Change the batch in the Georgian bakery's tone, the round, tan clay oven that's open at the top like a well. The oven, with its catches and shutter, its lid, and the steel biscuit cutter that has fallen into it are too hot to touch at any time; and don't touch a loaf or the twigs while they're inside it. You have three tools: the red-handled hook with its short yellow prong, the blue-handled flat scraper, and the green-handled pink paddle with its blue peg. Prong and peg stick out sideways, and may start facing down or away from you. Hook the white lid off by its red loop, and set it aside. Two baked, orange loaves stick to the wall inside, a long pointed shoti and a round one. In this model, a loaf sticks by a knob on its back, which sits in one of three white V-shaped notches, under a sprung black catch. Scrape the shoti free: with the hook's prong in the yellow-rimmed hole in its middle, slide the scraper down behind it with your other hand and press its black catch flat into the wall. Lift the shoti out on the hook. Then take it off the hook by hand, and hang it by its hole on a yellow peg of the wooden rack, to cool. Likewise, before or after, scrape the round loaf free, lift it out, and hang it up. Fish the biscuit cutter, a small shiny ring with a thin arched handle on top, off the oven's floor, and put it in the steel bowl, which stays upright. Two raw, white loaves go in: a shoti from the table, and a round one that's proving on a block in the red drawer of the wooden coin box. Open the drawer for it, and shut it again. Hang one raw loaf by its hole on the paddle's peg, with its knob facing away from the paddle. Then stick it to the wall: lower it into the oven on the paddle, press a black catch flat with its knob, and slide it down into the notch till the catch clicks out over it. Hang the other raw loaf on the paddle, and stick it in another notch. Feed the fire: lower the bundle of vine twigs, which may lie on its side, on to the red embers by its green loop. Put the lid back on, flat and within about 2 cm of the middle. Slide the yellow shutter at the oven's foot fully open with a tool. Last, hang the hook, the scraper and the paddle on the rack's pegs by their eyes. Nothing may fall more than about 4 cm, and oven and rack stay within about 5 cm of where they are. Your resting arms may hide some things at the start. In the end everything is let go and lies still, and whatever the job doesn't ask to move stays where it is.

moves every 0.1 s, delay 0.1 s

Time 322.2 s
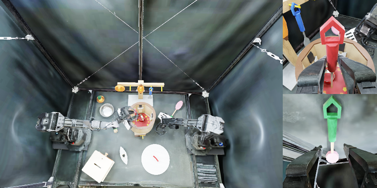C565 R568801338535587536421506561037 L501750332582532547549502413016

R502501499
R502501499 L501498499
R502501499
hold
hold
R501501499
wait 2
L505502501500501500490
L510505501500502501490
L514506504
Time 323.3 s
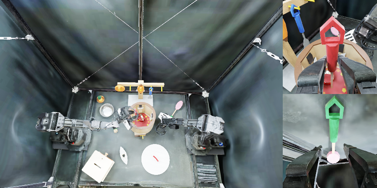C565 R568801337535587536421507561037 L502750331583531546548502412016

L515507508
L515504512501499501490
L514503514
L511501512
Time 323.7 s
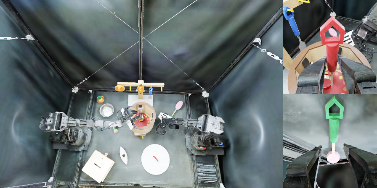C565 R568801337535587536421507561037 L508750332583531546547502412016

L507498511
L503489508500499500490
L500481506500499499490
L498477505
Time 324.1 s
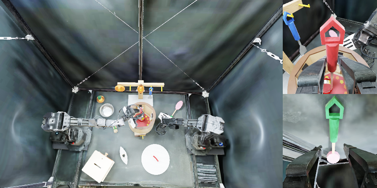C565 R568801337535587536421507561037 L510747334583531546547503412016

L497475504
L497475505
L497474506
L498483506
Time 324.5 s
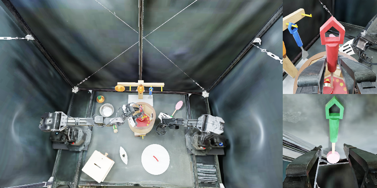C565 R568801337535587536421507561037 L510738334584530546547503412016

L498491505
L499501504
L500504504500499501490
L500508503
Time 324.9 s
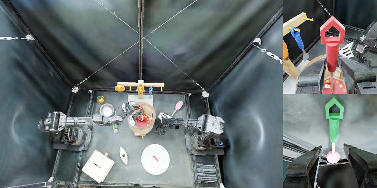C565 R568801337535587536421507561037 L509736334584530546548502412016

L500508503
L500508503
L499508504
L499508503
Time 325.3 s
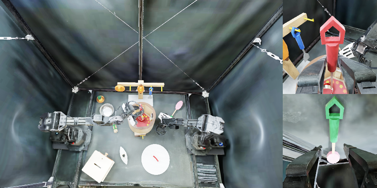C565 R568801337535587536421507561037 L510736335584529546548502412016

L499508503
L499508503
L500508503
L499508503
L499507502
L499505502
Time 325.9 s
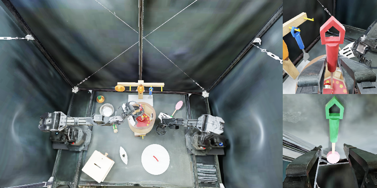C565 R568801337535587536421507561037 L510737335583530546548502412016

L499505502
L499505502
L499505502
L499505502
L499505503
L499504503
L499504501
L500503500
L500502500
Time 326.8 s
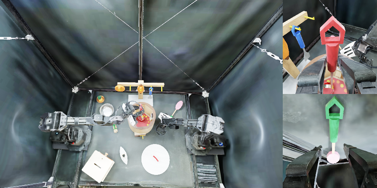C565 R568801337535587536421507561037 L510738335583530547548502413016

L500502500
hold
L488504501500499501490
L477508501
L473510500
L473512500500500500490
L483518500500500502490
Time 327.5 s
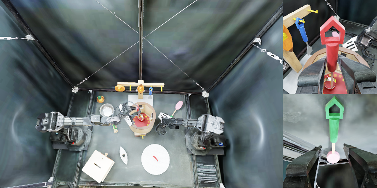C565 R568801337535587536421507561037 L502742335582532547549502413016

L492521501
L498521502
L499516502
L499514502
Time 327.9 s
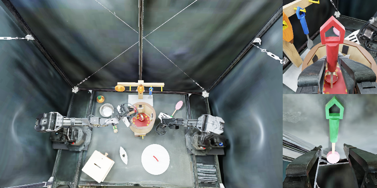C565 R568801337535587536421507561037 L500748336582533547549502413016

L500512501
L500513502
L499511502
L499509502
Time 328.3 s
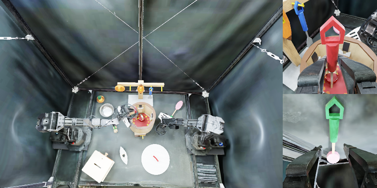C565 R568801337535587536421507561037 L500752336582533547549502413016

L499505502
L499503501
L500498502
L501494502500499499490
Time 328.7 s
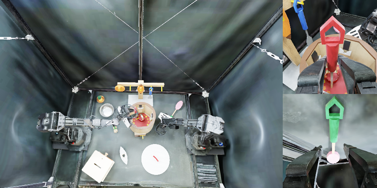C565 R568801337535587536421507561037 L500753336582534547549503413016

L502493502
L502493501
L502494502
L502494501
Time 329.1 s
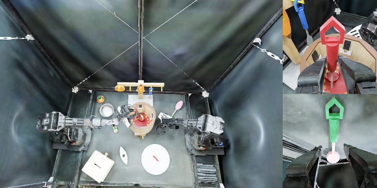C565 R568801337535587536421507561037 L500753336581534547549502413016

L502493501
L502494501
L502494502
L502494501
L502494501
L502494501
L502495501
L501497501
L500498501
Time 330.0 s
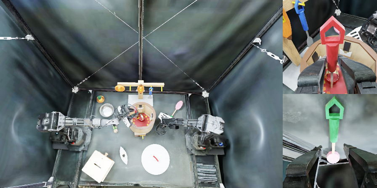C565 R568801337535587536421507561037 L500752336582533547550502413016

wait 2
L503498501501502499490
L507499501501504499490
L509499503500504499490
L511500504500504499490
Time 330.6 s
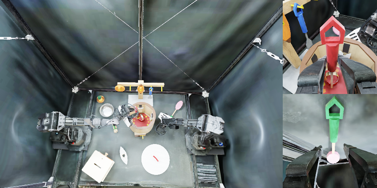C565 R568801337535587536421507561037 L502751337583532545547503412016

L513500506
L514499507
L514499507
L514498507
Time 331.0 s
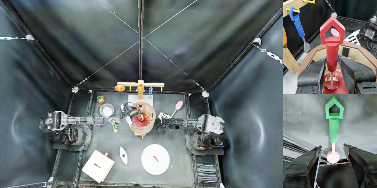C565 R568801337535587536421507561037 L507751339585531543545502411016

L508491505
L503482502500500498490
L501480500
L500478500
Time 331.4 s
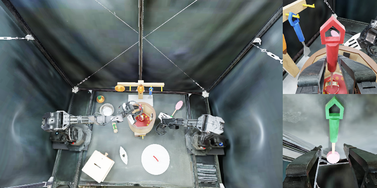C565 R568801337535587536421507561037 L509748340585530543545503411016

L499477500
L499475499
L499473500
L499472501
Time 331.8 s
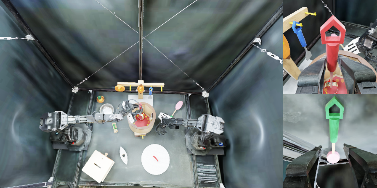C565 R568801337535587536421507561037 L509741340585530543544504410016

L499480501
L499487500498499498490
L500495499
L500500499499500500490
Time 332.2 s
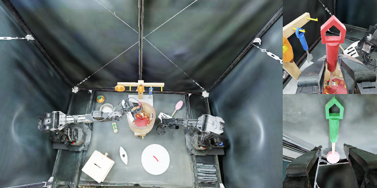C565 R568801337535587536421507561037 L508737340585530544545503411016

L501503499
L501504499
L501504499
L501504499
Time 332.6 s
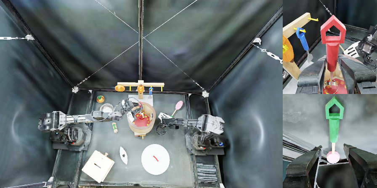C565 R568801337535587536421507561037 L509737340585530544545502411016

L500505499
L499504499
L500503499
L500503499
L500503499
L500504499
L500503499
L500503499
L500503499
L500503499
L499504499
L499503499
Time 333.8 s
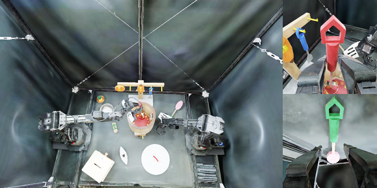C565 R568801337535587536421507561038 L509737340585530544545502411016

L499503499
L499503499
L500502499
L498491492
L497478485500501498490
L498465482
L500456482500502497490
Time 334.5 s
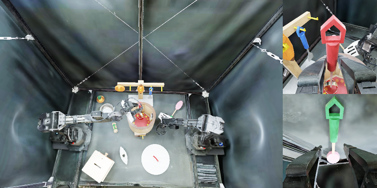C565 R568801337535587536421507561038 L507734338584530544545503411016

L501448488
L501440492499501497490
L503440494498501497490
L505442495498501497490
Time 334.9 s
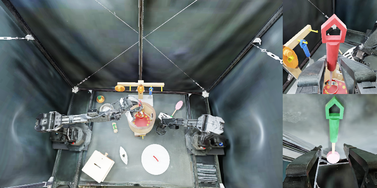C565 R568801337535587536421507561038 L507718337584530544545505411016

L504442495498500497490
L503443496
L501452497
L498461497499500498490
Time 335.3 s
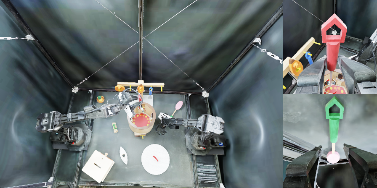C565 R568801337535587536421507561038 L507699337584530545546503411017

L485476503499496499490
L473485509500493499490
L471489509501493499490
L467494511501491499490
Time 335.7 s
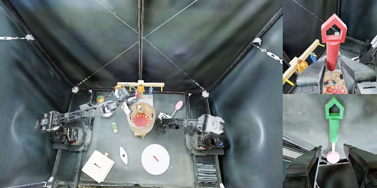C565 R568801337535587536421507561038 L501694339581530550551502414017

L463499514500488500490
L460499515500487500490
L460502515501487500490
L459504513501486500490
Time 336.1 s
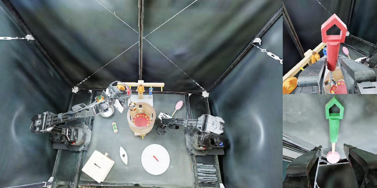C565 R568801337535587536421507561038 L488694345573530561564501423017

L463506512501487501490
L464510510501486501490
L466516509501486501490
L469517507501487501490
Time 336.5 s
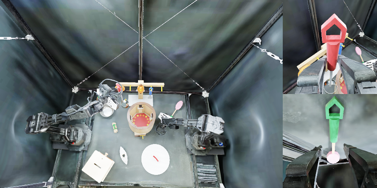C565 R568801337535587536421507561038 L474697350561531573577500436017

L471521506501487502490
L473526505501486502490
L474530504501486502490
L474530503502486502490
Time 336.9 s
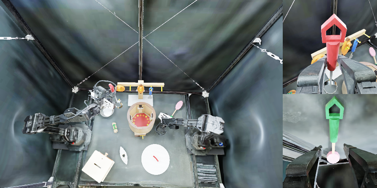C565 R568801337535587536421507561038 L464705353546532583587500451017

L473531503502486502490
L474530502502487502490
L473530502502487503490
L471529502502486503490
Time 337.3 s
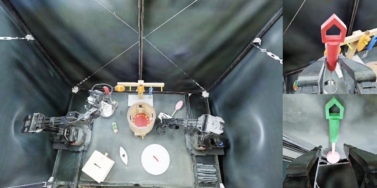C565 R568801337535587536421507561038 L453716355531533589595500468017

L472528501501486503490
L474525501501487502490
L478522500502489502490
L481518499502491502490
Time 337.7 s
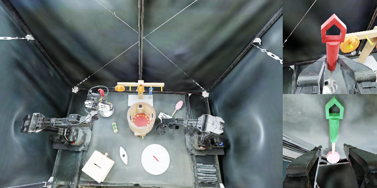C565 R568801337535587536421507561038 L443725356514533593599501485017

L486516499502493502490
L491511499501496502490
L493509499501497502490
L493508499501497502490
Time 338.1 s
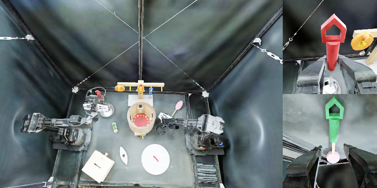C565 R568801337535587536421507561038 L438729357507533594600501492017

L494508499501497502490
L495507499501497502490
L495507499501498502490
L497507499
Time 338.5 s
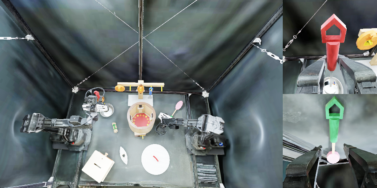C565 R568801337535587536421507561038 L436731357503533594600502497017

L500505499
L501503499
L501500500501499501490
L502498500
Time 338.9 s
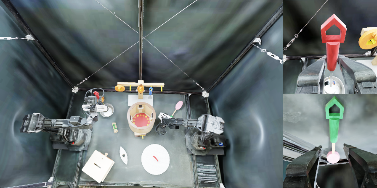C565 R568801337535587536421507561038 L435732357502533594600502497017

L502498500
L503499500
L503499500
L503499500
L503499500
L503499500
L503499500
L503498500
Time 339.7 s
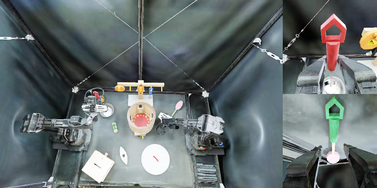C565 R568801337535587536421507561038 L435732357501533594600502498017

L503498500
L502499500
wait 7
L500507501500501499490
L499515502
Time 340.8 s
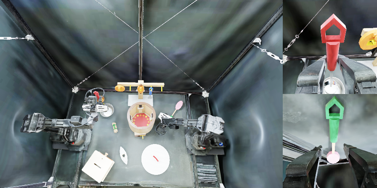C565 R568801337535587536421507561038 L435732357502533595600502498017

L499522503
L498526503
L497532503
L496535503
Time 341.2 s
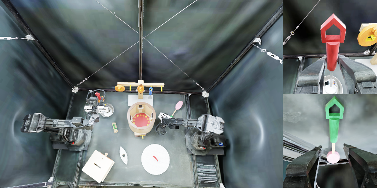C565 R568801337535587536421507561038 L437739357504533594600500496016

L495526502
L494523502
L493522502
L494519502
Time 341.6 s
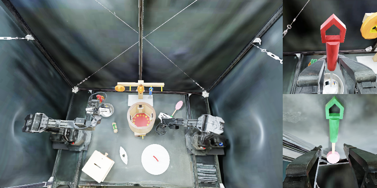C565 R568801337535587536421507561038 L437747357504533594600500496016

L494517502
L494516502
L493515502
L493513501
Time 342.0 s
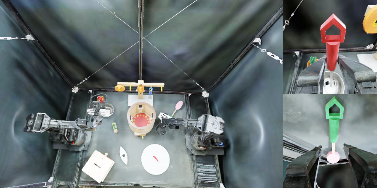C565 R568801337535587536421507561038 L437751357504533594600500496016

L493513502
L493513502
L494511502
L494508502
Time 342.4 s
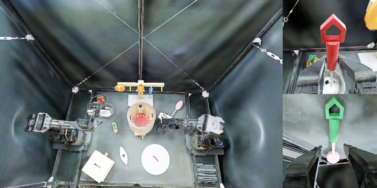C565 R568801337535587536421507561038 L437754357504533594600500496016

L493506502
L493502502499499500490
L494499502
L493500502
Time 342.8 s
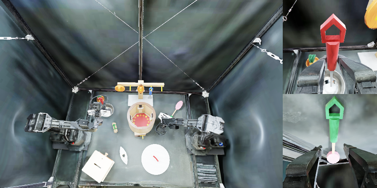C565 R568801337535587536421507561038 L437754357505533594600500495016

L494501502
L494501502
L494501502
L494502502
L494502502
L494502502
L494502502
L494501502
L494502501
L494502501
L494502501
L494502501
L494502501
L495501501
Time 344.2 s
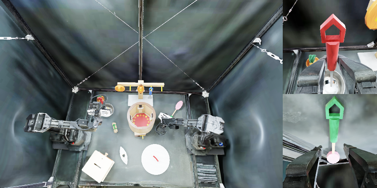C565 R568801337535587536421507561038 L436754357504533594600500496016

L496502501
L497502501
L498502501
L498502500
L498502500
L498502500
L498501500
L498501500
L498501500
L499502500
L499502500
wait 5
